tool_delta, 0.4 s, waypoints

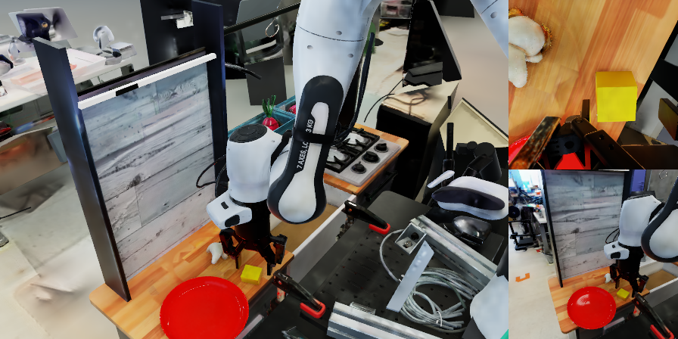R 0 711 668, 3 100 -1, 96 -3 -28, 68. Camera 752, 0 56 83, 100 0 0

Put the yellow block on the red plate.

R502493526503501501500
